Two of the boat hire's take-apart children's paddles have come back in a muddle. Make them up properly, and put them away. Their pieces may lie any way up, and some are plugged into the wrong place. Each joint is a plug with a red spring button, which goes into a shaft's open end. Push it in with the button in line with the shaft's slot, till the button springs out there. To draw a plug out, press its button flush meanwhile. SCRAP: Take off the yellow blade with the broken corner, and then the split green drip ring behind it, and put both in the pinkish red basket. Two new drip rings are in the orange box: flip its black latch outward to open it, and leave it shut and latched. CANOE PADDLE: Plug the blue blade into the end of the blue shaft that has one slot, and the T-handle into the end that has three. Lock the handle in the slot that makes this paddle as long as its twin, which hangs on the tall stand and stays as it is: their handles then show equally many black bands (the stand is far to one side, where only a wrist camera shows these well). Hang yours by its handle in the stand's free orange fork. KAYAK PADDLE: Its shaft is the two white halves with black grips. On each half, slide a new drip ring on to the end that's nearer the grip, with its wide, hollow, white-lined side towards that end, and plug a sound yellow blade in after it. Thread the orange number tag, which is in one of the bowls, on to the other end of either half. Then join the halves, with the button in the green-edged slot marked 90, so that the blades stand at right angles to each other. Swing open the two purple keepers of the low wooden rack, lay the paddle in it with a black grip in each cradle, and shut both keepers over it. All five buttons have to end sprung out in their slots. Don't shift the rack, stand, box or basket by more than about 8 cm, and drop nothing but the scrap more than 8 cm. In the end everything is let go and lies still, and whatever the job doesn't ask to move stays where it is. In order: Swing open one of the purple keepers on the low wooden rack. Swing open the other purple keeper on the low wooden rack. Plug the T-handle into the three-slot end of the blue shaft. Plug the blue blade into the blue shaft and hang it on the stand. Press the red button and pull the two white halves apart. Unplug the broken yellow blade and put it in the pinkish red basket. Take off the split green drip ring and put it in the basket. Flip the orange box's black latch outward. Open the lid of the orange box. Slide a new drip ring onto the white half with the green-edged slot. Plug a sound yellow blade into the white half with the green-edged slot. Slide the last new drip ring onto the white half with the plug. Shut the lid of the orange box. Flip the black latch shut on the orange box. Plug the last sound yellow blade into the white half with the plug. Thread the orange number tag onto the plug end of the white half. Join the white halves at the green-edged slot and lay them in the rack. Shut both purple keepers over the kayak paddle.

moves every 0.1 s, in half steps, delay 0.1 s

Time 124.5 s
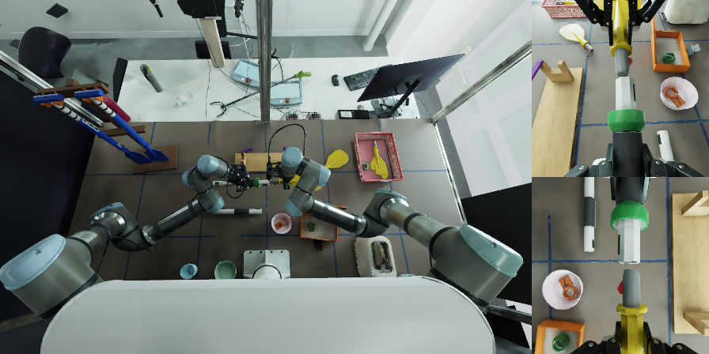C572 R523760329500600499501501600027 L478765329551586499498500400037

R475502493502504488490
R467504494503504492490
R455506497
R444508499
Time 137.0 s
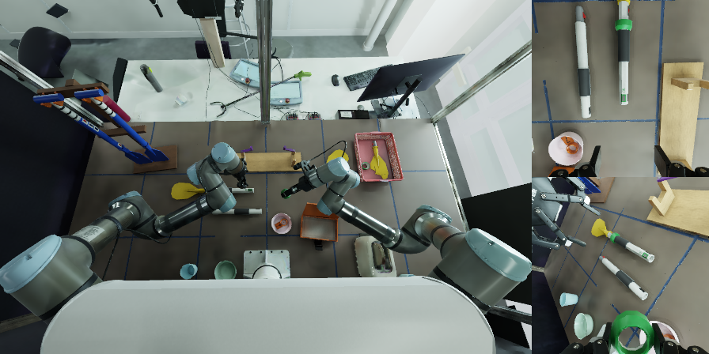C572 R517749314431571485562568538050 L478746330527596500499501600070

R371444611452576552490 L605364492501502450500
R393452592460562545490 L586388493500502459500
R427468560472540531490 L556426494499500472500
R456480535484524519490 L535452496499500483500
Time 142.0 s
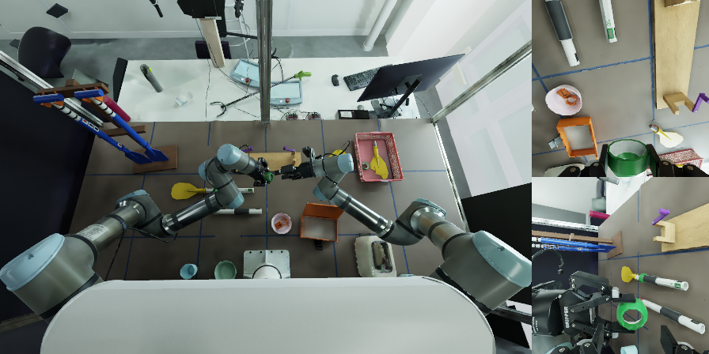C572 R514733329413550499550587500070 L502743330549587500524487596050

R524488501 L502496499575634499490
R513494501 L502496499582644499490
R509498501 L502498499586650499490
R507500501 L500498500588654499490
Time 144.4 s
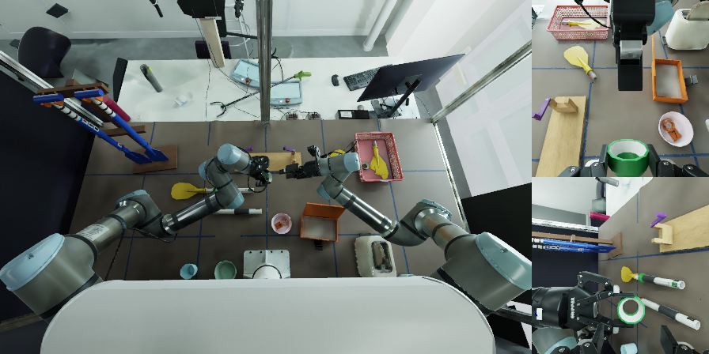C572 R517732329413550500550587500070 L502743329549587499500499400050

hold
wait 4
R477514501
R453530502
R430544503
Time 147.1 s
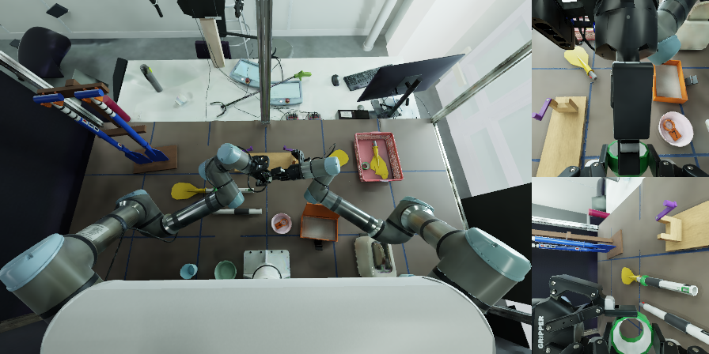C572 R500742330413549500549587500050 L502742330549587499500499400050

L500498500500500500521
L500496500500500500521
L485470500500500500515
L470446500
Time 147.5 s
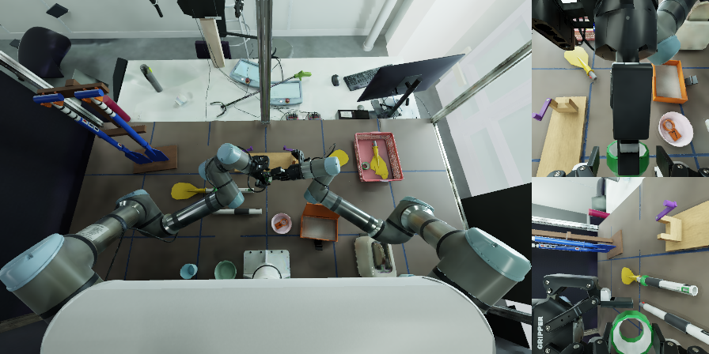C572 R500742330413549500549587500050 L502742330549587499500499400071

L432432491
L400428483
L382494464
L377562449
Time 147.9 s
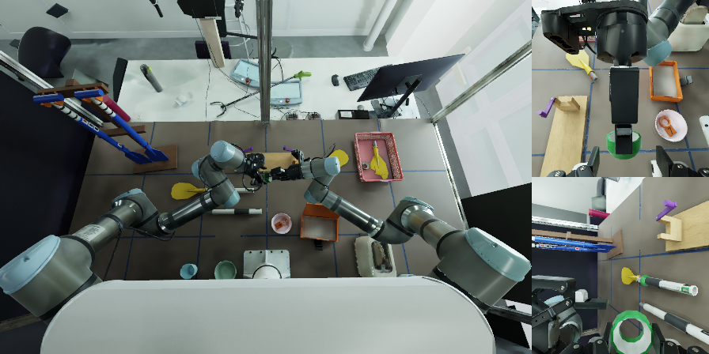C572 R500742330413549500549587500050 L494734328549587499500499400071

L379622437501500497500
L385662430
L387686425
L388694423
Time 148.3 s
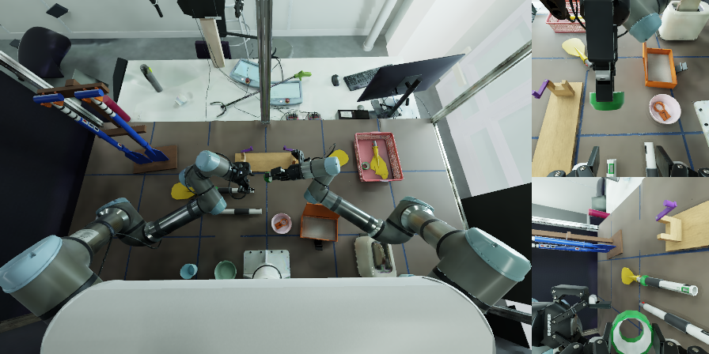C572 R500742330413549500549587500050 L480749321550587500500500400071

L388698421
L389700420
L388702421
L390700422
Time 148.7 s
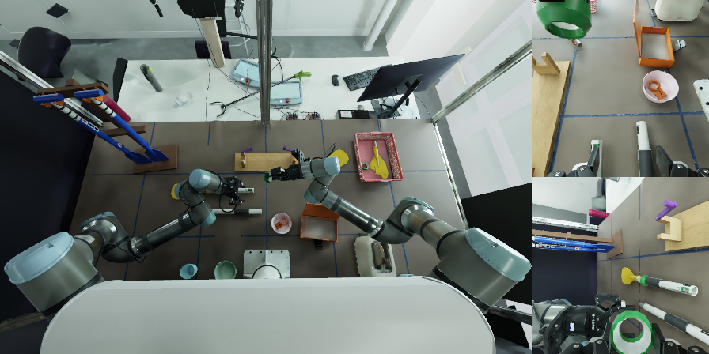C572 R500742330413549500549587500050 L469769313550586500500500400071

L397684428
L406668435
L422638446
L434612456
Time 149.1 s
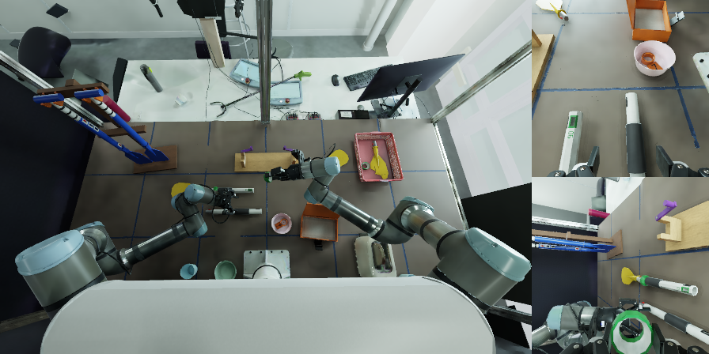C572 R500742330413549500549587500050 L457791304551586500500500400071

L455578469
L470550480
L483530490
L490516496
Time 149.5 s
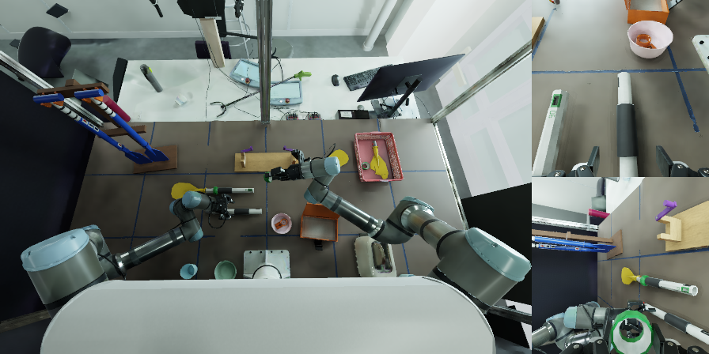C572 R500742330413549500549587500050 L451801300551586500500500400071

L492510497
L495506498
L496502500
hold
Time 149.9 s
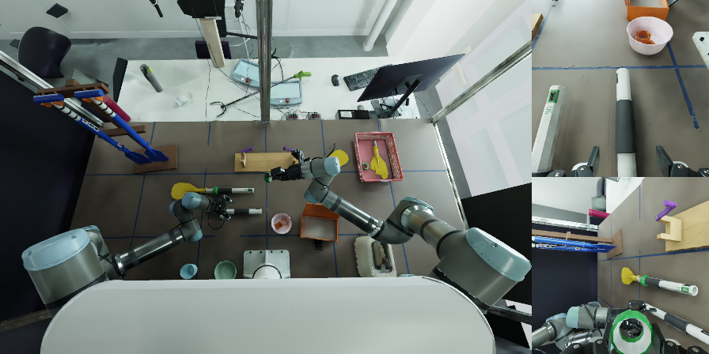C572 R500742330413549500549587500050 L450803299550586500500500400071

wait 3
L516518502
L529538501501498497500
L539558501
L548570500
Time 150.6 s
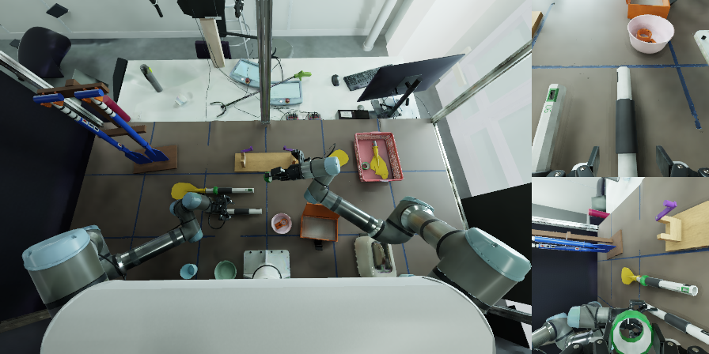C572 R500742330413549500549587500050 L451805300550586500500500400071

L548568500
L543564500
L536550498
L528540499
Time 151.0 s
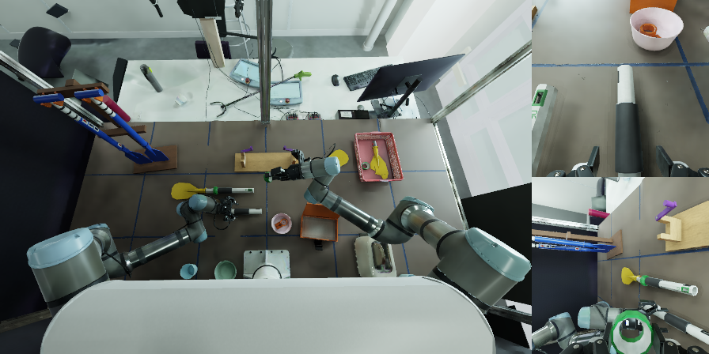C572 R500742330413549500549587500050 L456813300551586501501500400071

L519526499500500500460
L513518499500500500460
L508510499500500500460
L506504498
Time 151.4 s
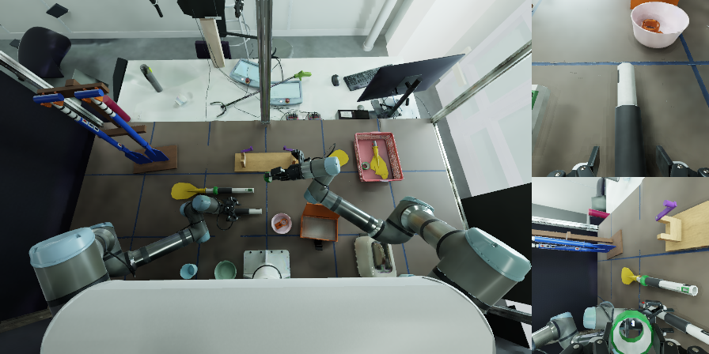C572 R500742330413549500549587500050 L459817300551586501501500400055

L502500499500500500460
L501496497500500500461
L501496497500500500464
L501496497500500500464
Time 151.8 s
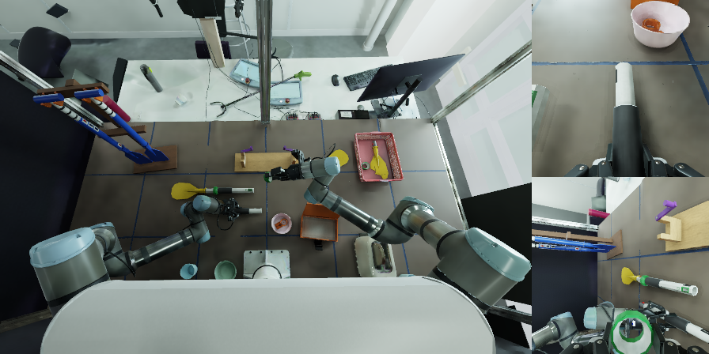C572 R500742330413549500549587500050 L459817300551586501501500400037

L501498497500500500464
L500498500
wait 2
L500470506
L499438513
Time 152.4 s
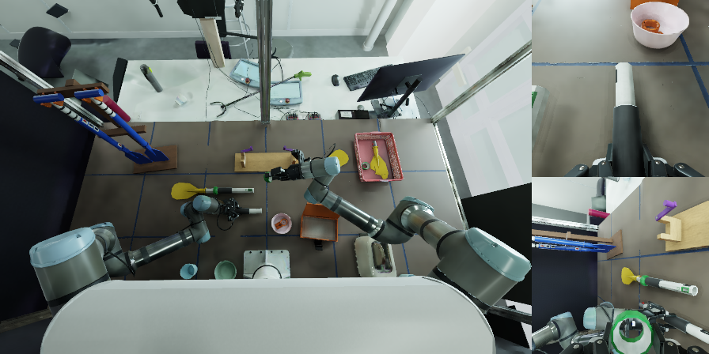C572 R500742330413549500549587500050 L459816300551586501501500400037

L497384529500500496490
L496340543501500493490
L488316572501500476490
L484304597500500459490
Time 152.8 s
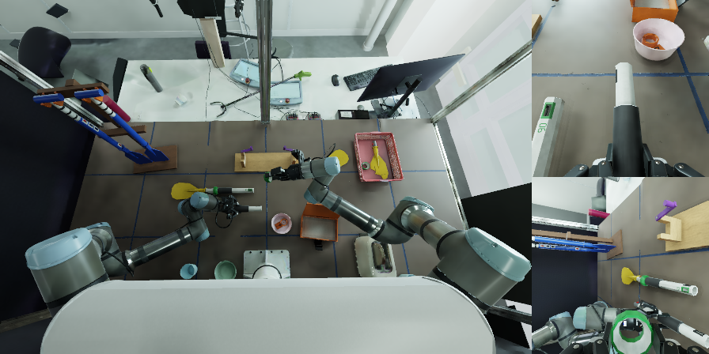C572 R500742330413549500549587500050 L459805302552585501501500400037

L477316618501502444490
L473330630500502431490
L482350626501502433490
L490364619501504435490
